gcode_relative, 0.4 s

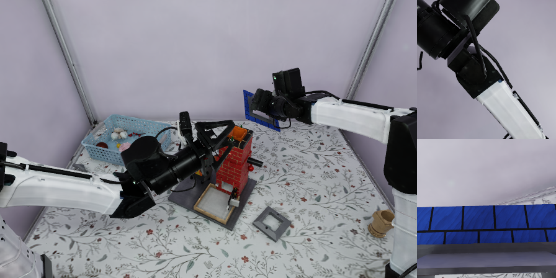R 534 -160 233, 85 19 -49, -2 -92 -40, 80. L 239 -19 332, 50 -83 24, -36 6 93, 90. Camera -184 17 678, 77 1 -64, 1 -100 -1

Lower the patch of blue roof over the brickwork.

T1 G91 G1 X-34.3 Y7.0 Z49.5 A9.5 B-2.9 C1.5 S69.9
T2 G91 G1 X0.0 Y0.0 Z0.0 A0.0 B0.0 C0.0 S91.6
